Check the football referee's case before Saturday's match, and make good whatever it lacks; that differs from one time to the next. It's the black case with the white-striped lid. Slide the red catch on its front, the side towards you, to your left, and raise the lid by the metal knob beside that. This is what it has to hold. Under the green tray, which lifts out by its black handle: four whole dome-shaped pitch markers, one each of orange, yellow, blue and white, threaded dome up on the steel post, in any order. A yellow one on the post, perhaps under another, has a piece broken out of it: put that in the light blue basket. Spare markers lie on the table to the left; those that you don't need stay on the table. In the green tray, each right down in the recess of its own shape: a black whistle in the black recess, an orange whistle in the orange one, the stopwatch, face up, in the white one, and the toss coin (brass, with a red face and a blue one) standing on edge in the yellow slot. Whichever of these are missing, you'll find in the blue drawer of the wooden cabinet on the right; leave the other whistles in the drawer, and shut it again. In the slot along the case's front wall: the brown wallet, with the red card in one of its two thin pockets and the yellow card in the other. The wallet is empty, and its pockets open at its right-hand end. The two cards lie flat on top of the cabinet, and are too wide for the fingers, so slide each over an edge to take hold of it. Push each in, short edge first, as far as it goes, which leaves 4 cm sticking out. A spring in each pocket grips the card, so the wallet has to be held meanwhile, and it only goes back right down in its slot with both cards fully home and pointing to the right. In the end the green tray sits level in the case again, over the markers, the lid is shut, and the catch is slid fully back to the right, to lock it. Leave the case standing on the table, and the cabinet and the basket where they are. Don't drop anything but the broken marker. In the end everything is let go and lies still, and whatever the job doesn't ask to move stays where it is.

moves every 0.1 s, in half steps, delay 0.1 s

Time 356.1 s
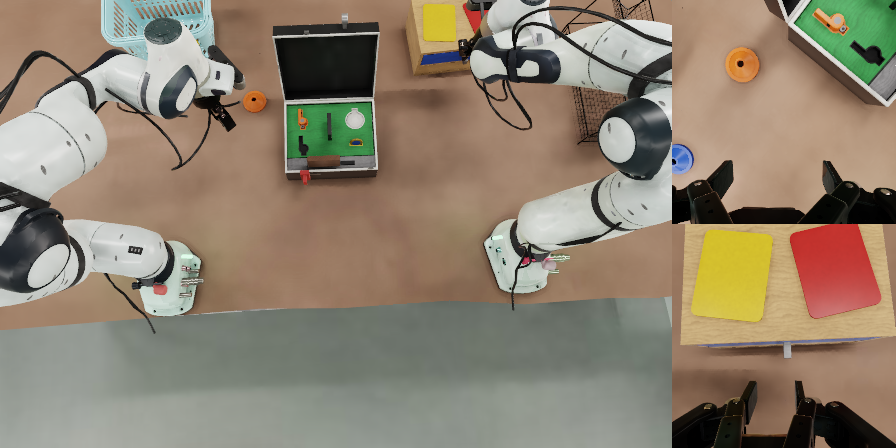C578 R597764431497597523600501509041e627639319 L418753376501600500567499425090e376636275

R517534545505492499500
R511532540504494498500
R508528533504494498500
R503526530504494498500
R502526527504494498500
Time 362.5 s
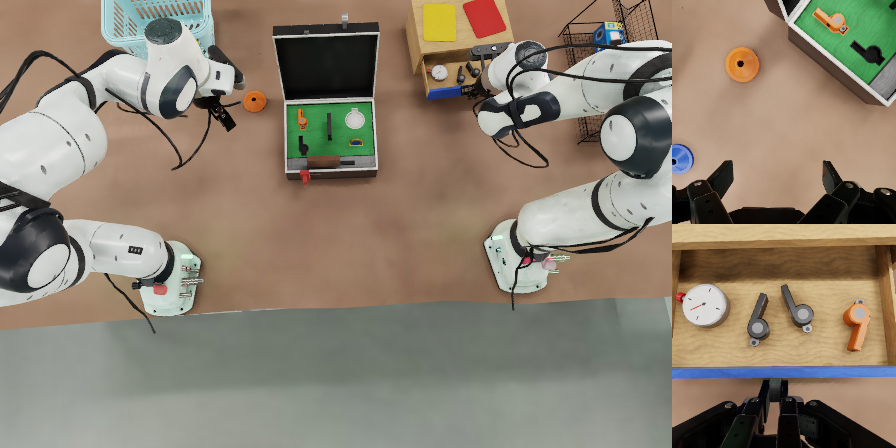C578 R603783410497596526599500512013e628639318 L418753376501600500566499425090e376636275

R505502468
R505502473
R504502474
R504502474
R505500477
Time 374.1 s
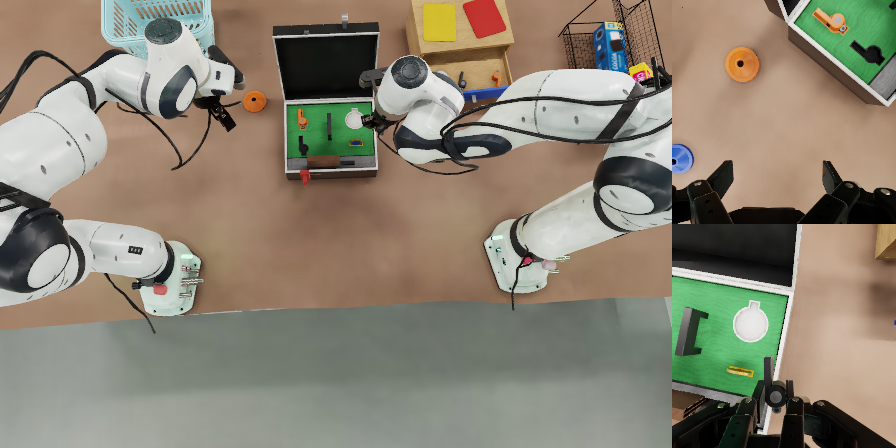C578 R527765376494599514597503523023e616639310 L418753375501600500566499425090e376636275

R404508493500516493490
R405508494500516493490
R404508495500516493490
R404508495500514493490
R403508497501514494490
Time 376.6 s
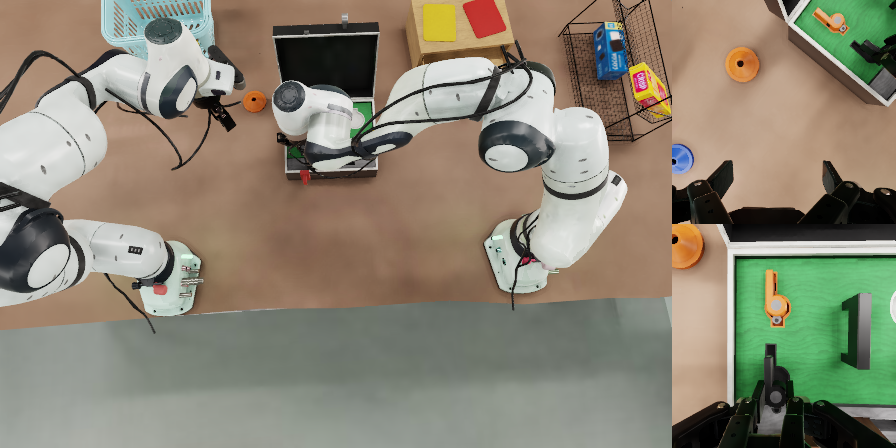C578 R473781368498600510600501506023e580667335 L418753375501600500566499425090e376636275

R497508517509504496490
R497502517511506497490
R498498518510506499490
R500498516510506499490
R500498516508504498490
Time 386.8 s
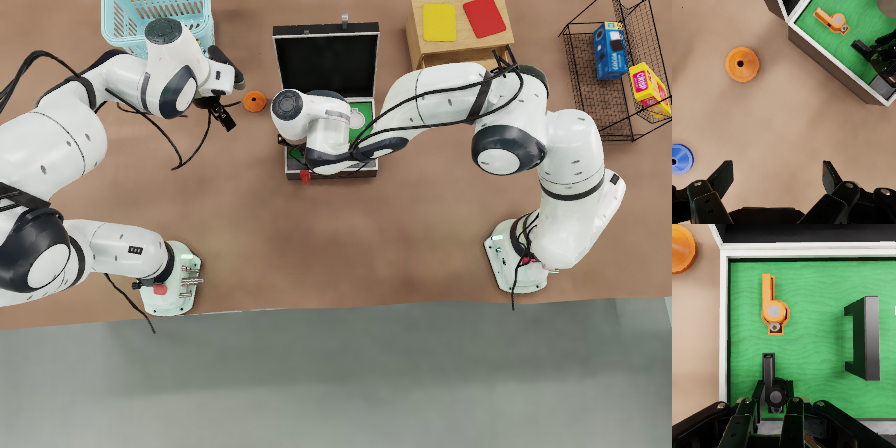C578 R473785370500599514600499504023e578669334 L418753375501600500566499425090e376636275

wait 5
R498500499
R497502501
R497502501
R497502501
R496502502498500499514
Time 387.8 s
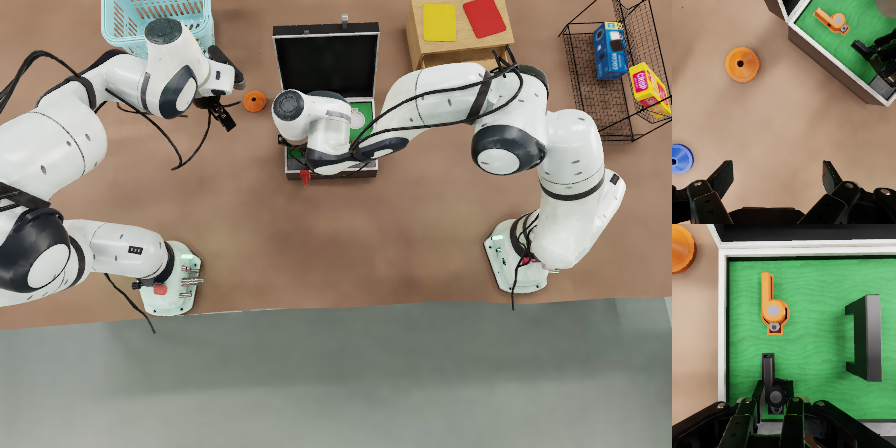C578 R473786370499599514600500504023e578669334 L418753375501600500566499425090e376636275

R497502501498500499514
R497502501498500499514
R496502502500500500507
R495500501
R493498503
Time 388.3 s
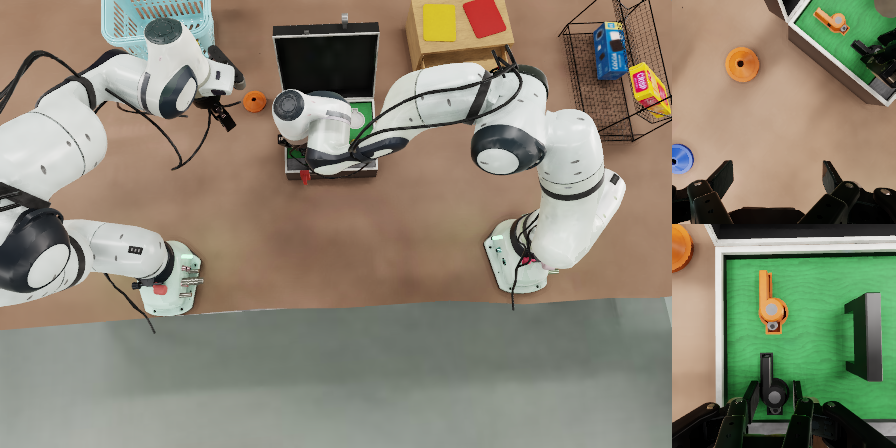C578 R473786370500599514600500504038e578669334 L418753375501600500566499425090e376636275

R493496503
R493496503
R493498503
R495498501
hold
R498482499
R499462497
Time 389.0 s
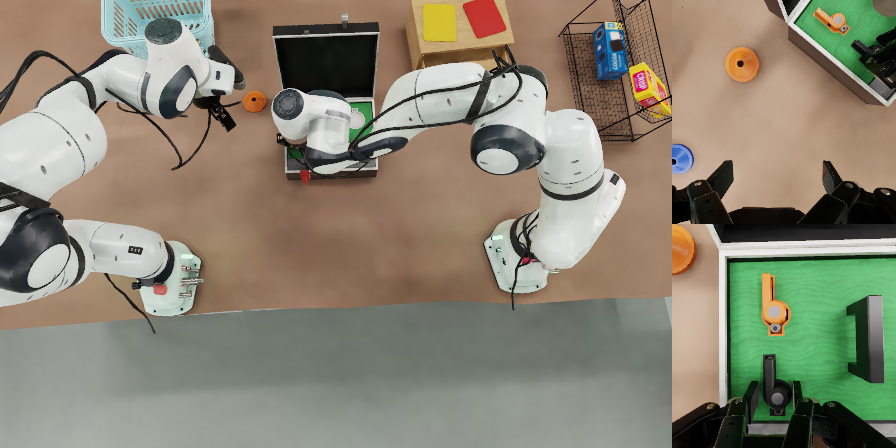C578 R472786370499599514600500503038e578669334 L418753375501600500566499425090e376636275

R503432488499494497527
R509404477499488497527
R536398475498482496525
R561402481498480496516
R593430494499480495507
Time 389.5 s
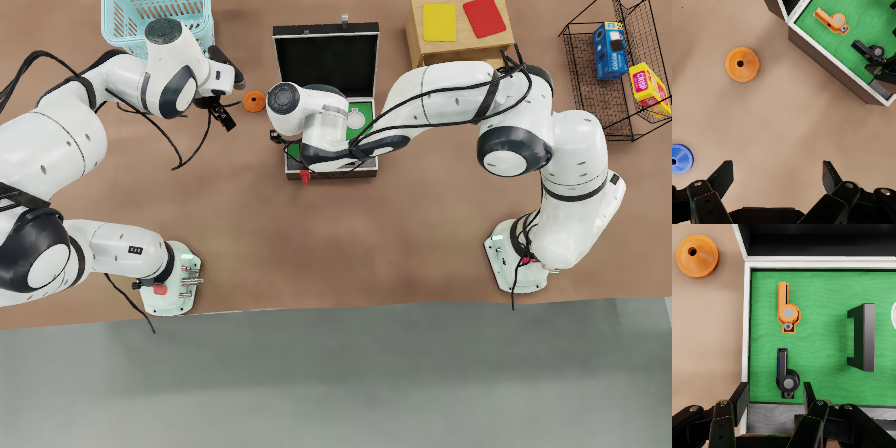C578 R470775368497599514600502508062e580665333 L418753375501600500566499425090e376636275

R617458504499480495500
R630478507500482496500
R631486505499482497500
R629488504500482500500
R627486503500480500500
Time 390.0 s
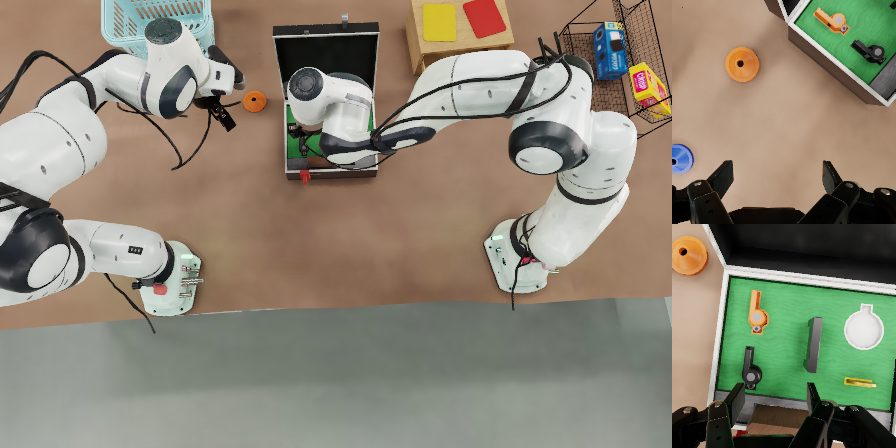C578 R485769371499599513598499518065e591655330 L418753375501600500566499425090e376636275

R627484503502480501500
R627482503502482501500
R624482503502482501500
R624484503502482501500
R623484505502482501500
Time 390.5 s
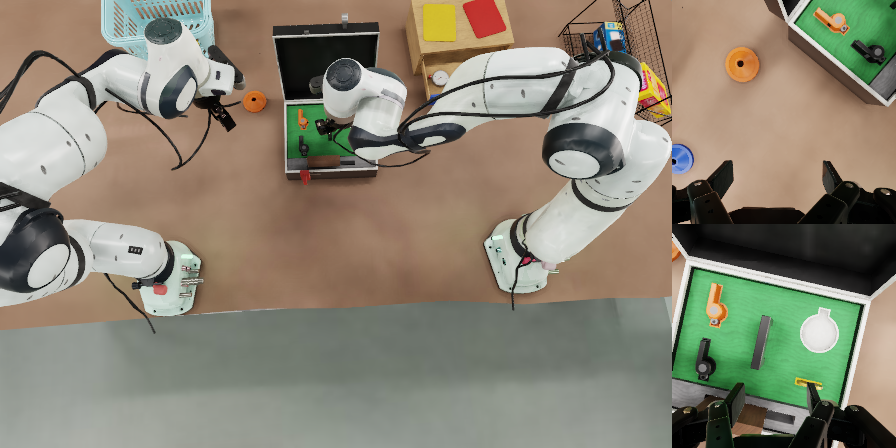C578 R503767374498599511596499528065e602647325 L418753375501600500566499425090e376636275

R623484505503482502500
R623484505503482502500
R622484507503482502500
R620486510503482502500
R619486516503482502500
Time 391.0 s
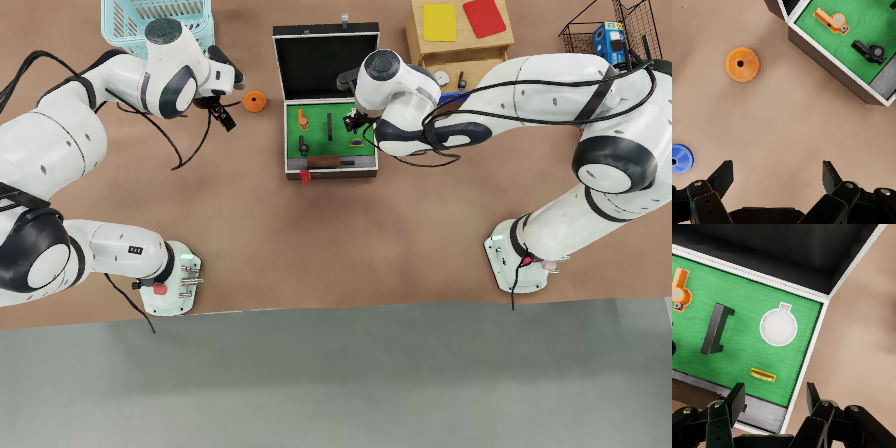C578 R520766377497600509593500537065e611641317 L418753375501600500566499425090e376636275

R616488524503482502500
R615490530506482501500
R611492537506482501500
R606494541504480500500
R600496547503480502500
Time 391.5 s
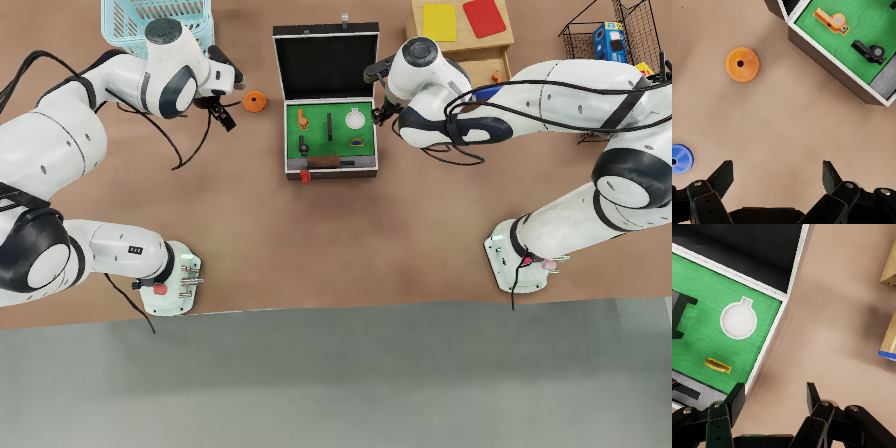C578 R538765383496600509589500546065e618638311 L418753375501600500566499425090e376636275

R594496553503482502500
R587498558503482502500
R582500562503482502500
R576502563503482502500
R572504567503482502500
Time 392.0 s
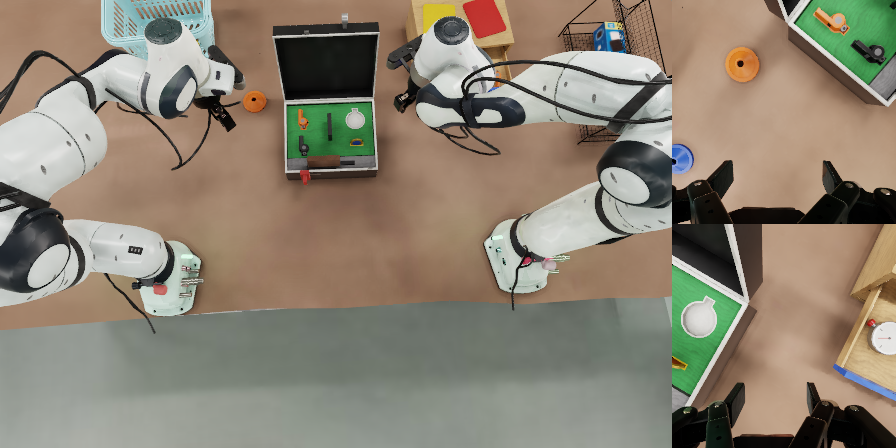C578 R553765394495600508583500555065e621638311 L418753375501600500566499425090e376636275

R568506569503482502500
R564508572502482501500
R561510577502482501500
R559510580502484501500
R558512582500484500500
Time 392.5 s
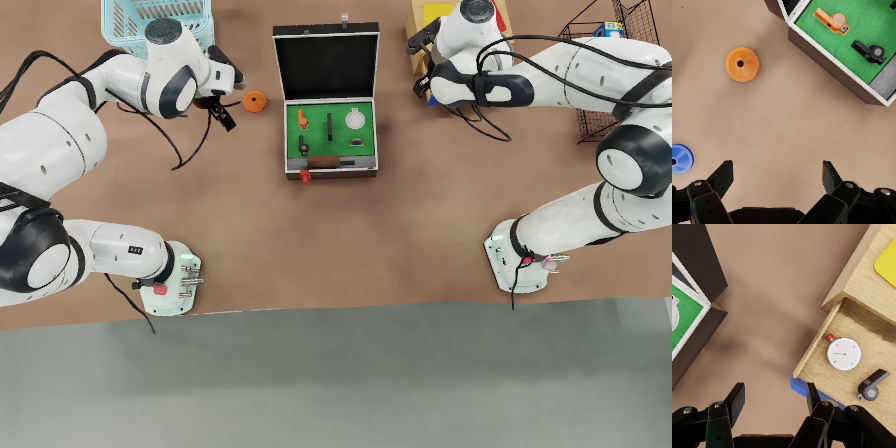C578 R565765407494599508577499563065e623638314 L418753375501600500566499425090e376636275

R558512582499482502500
R557514579499482502500
R556516574499482502500
R542514554498488499500
R528526538498490499500
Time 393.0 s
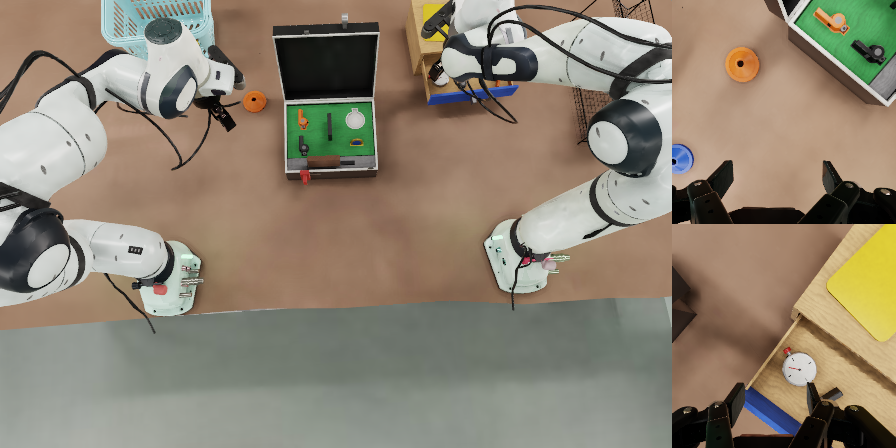C578 R576766421493599508571499570065e623640322 L418753375501600500566499425090e376636275

R518534525498492499500
R515540518497492501500
R516538519500494500500
R513534517
R511528513
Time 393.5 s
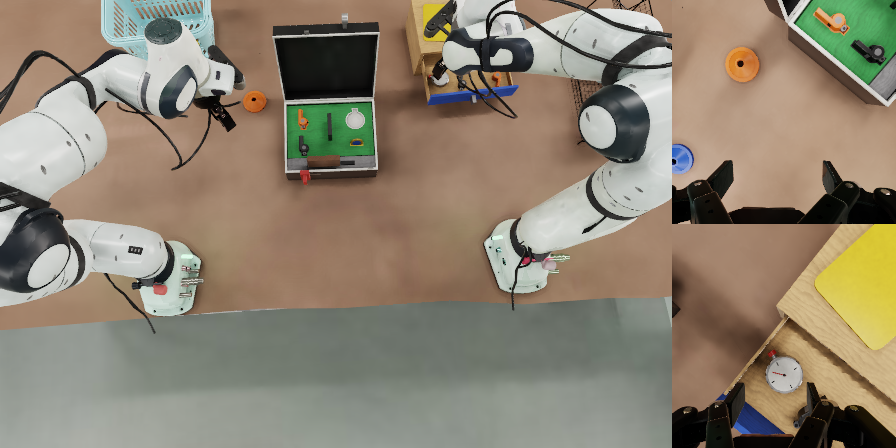C578 R578772425493600506569500573065e621642328 L418753375501600500566499425090e376636275

R508524510
R506522509
R506522509
R507522507
R507518507
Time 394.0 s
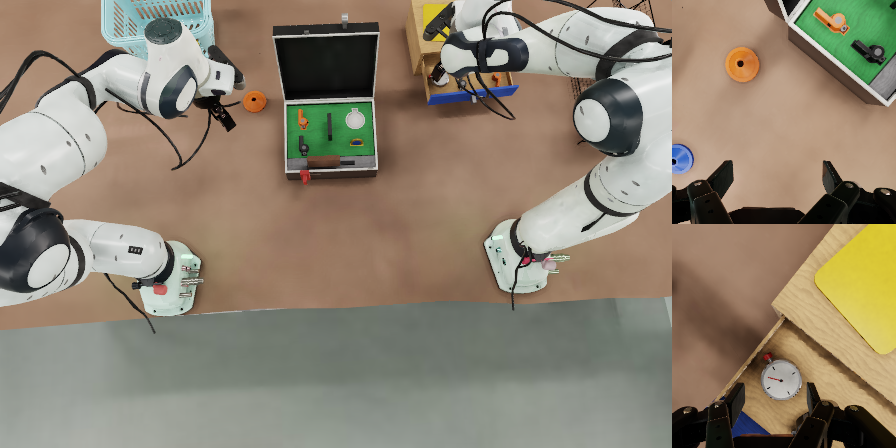C578 R579776426493600506569500573065e621644331 L418753375501600500566499425090e376636275

R507512507
R509506505
R509502505
R509500505
R507500504
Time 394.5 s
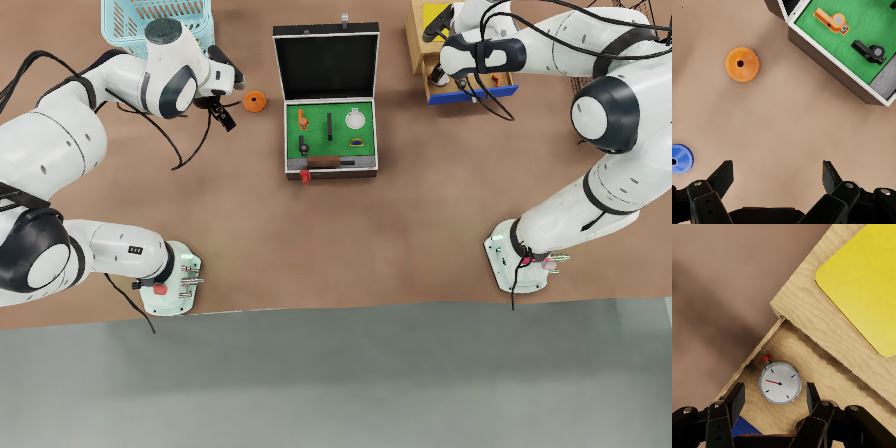C578 R579778426493600506568500573065e620644332 L418753375501600500566499425090e376636275

R505502499
R502502497
R500502496
R499502495
R498500496
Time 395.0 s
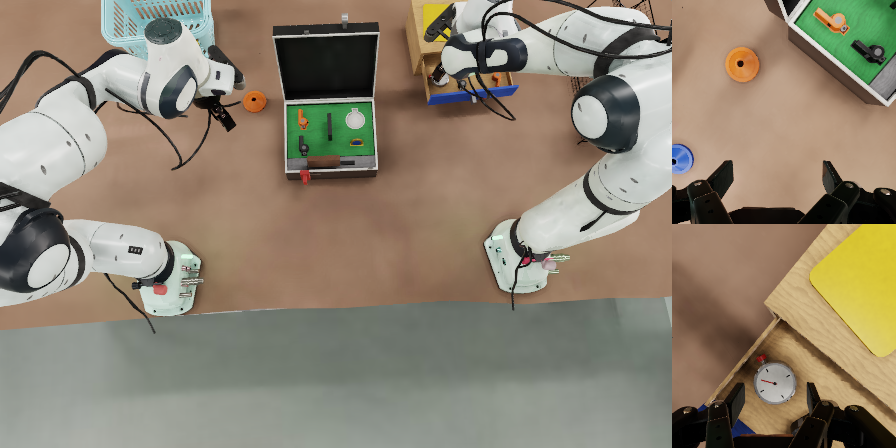C578 R580778427493599507568499573065e621644332 L418753375501600500566499425090e376636275

hold
hold
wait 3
R500506500
R500516500
R499524502
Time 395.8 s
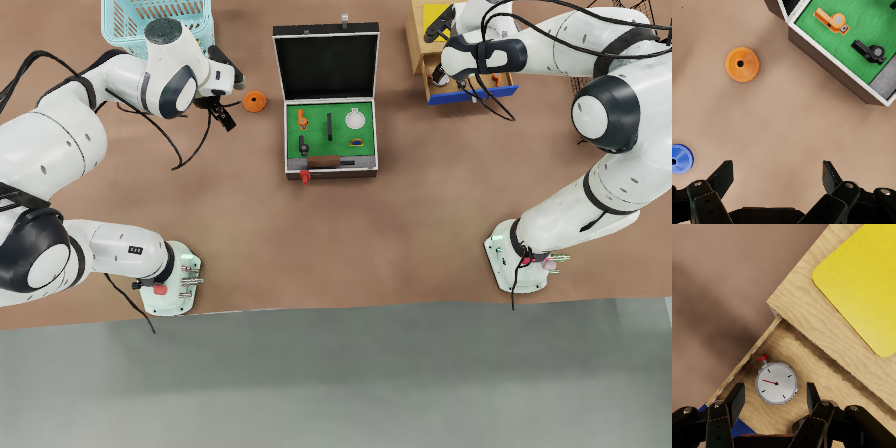C578 R579779427493599507568499573065e620644332 L418753375501600500566499425090e376636275

R497532501
R496534502
R498534503
R498530503
R498528503
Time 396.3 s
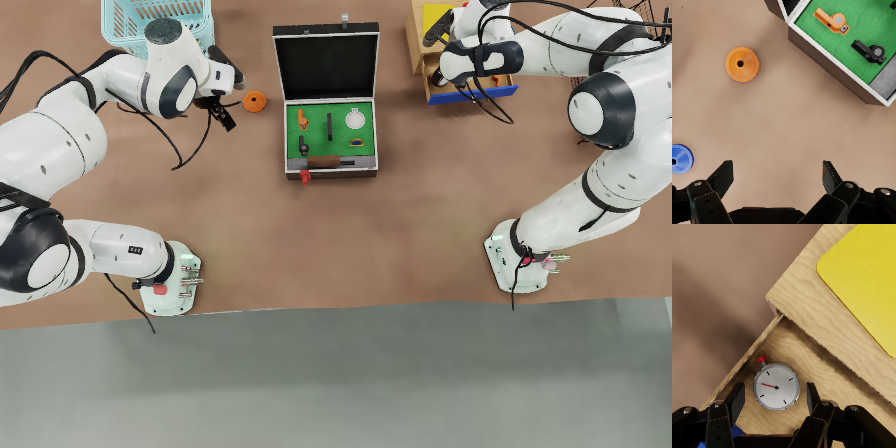C578 R579783426493599507568499573065e620645334 L418753375501600500566499425090e376636275

R498520503
R498514503
R498508503
R498506503
R498504503
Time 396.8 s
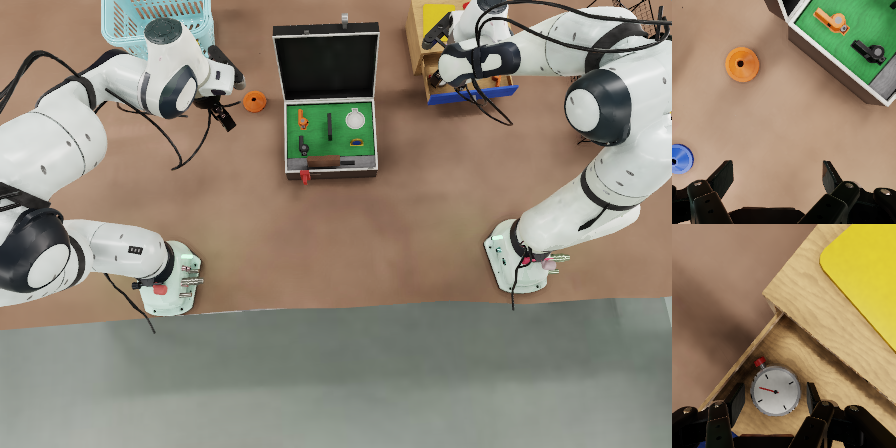C578 R579785426493599507568500573065e619646336 L418753375501600500566499425090e376636275

R498504503
R498502503500500500460
R498500503500500500460
R498500503500500500460
R498498503500500500460
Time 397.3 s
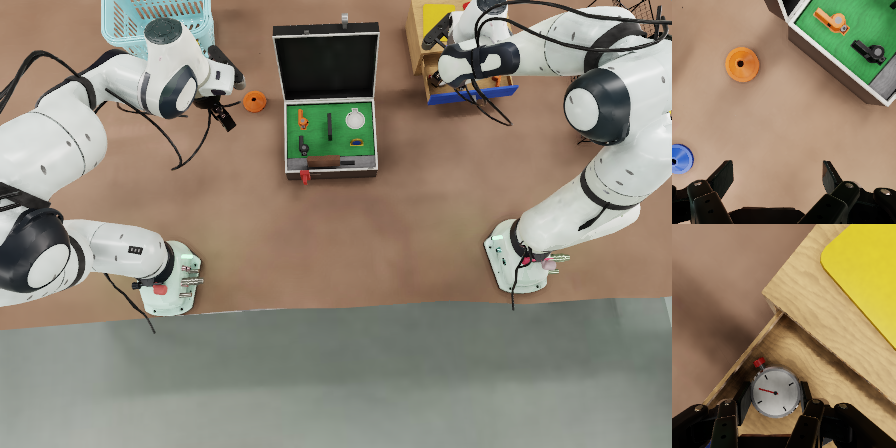C578 R579786426493599507568500573052e619647337 L418753375501600500566499425090e376636275

R498498503500500500460
R499498502500500500460
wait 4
R501478498
R501456498
R499422495
